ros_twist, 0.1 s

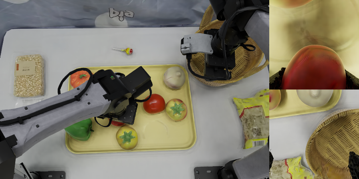R 314 -234 171, -2 0 -100, 99 -14 -2, 93. L 199 33 51, 0 0 -100, -24 -97 0, 64. Camera 55 -7 721, 32 -2 -95, -3 -100 1

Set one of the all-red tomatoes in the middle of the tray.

right_twist: {linear: {x: 0.000, y: 0.000, z: 0.000}, angular: {x: 0.00, y: 0.00, z: 0.00}}
right_gripper: {position: 0.094}
left_twist: {linear: {x: 0.005, y: -0.001, z: -0.022}, angular: {x: 0.00, y: 0.00, z: 0.00}}
left_gripper: {position: 0.059}
